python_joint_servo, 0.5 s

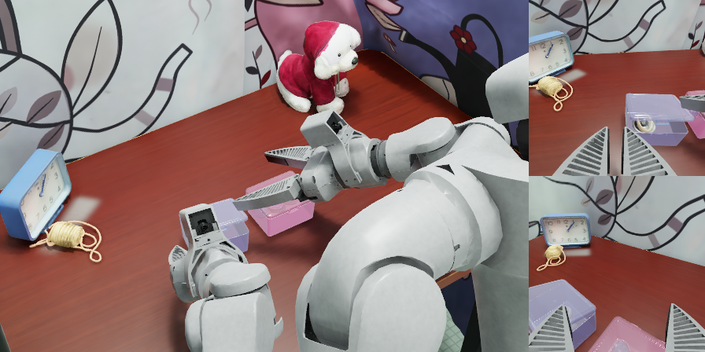R joints -87 -12 -16 -142 0 -61 14, 359 -17 82, 74 44 -50, 51 -86 0, 118. L joints 108 37 -7 -155 -56 52 32, 285 164 88, 79 -21 -58, -23 -97 3, 16. Base. Camera -455 547 1004, 60 -43 -68, -58 -81 0
right.servo_j([-1.526, -0.216, -0.279, -2.477, -0.005, -1.065, 0.236])
right.gripper.move(0.118)
left.servo_j([1.882, 0.642, -0.114, -2.712, -0.974, 0.902, 0.550])
left.gripper.move(0.016)
base.move(0.000, 0.000, 0.000)

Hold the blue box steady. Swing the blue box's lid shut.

right.servo_j([-1.560, -0.220, -0.286, -2.469, -0.010, -1.025, 0.226])
right.gripper.move(0.119)
left.servo_j([1.885, 0.643, -0.115, -2.713, -0.968, 0.899, 0.548])
left.gripper.move(0.017)
